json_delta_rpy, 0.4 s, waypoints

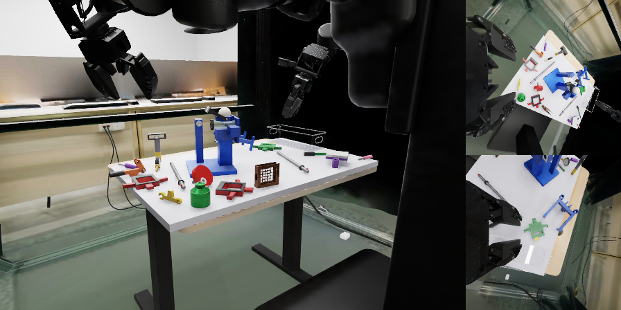R 473 -199 143, 30 23 -93, 40 -91 -10, 38. L 298 472 247, 24 -45 -86, -84 -54 4, 82. Camera -407 690 313, 79 -55 -26, -57 -82 0

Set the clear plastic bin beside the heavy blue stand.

{"right": {"position": {"x": 25.2, "y": -124.8, "z": -50.3}, "rotation": {"roll": -5.7, "pitch": 4.9, "yaw": -17.0}}, "left": {"position": {"x": -0.2, "y": -0.1, "z": -0.2}, "rotation": {"roll": 0.0, "pitch": -0.1, "yaw": 0.0}}}
